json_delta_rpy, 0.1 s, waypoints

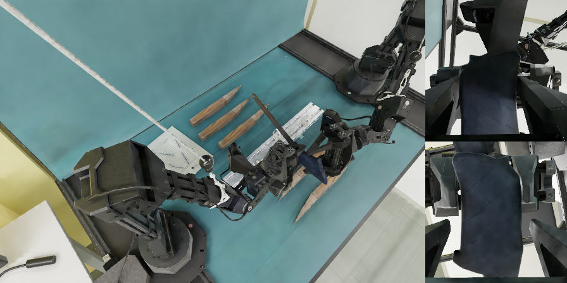R -111 91 202, 33 94 -4, -24 4 -97, 65. L -80 89 195, -1 -100 -9, 19 -9 98, 45. Camera -211 496 792, 42 -37 -83, -66 -75 0

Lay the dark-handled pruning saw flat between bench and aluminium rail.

{"right": {"position": {"x": 0.4, "y": -0.4, "z": 0.3}, "rotation": {"roll": -0.4, "pitch": 0.2, "yaw": 0.4}, "grip": 0.38}, "left": {"position": {"x": 0.2, "y": -0.4, "z": -0.1}, "rotation": {"roll": 0.1, "pitch": -0.1, "yaw": 0.1}, "grip": 0.00}}
